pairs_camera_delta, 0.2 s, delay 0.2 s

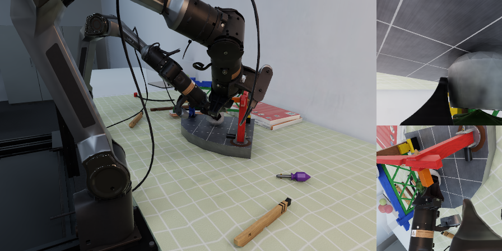R 90 -57 610, 11 40 91, -42 85 -32, 29. L 88 -41 881, 67 61 41, -26 -33 91, 62. Camera 337, 0 -94 -34

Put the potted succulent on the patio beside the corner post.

R: position x=+0 y=+0 z=+0 rotation rx=+0.0 ry=+0.0 rz=-0.1 grip=+1 | L: position x=+1 y=-8 z=-2 rotation rx=-0.1 ry=+0.5 rz=-1.1 grip=-40
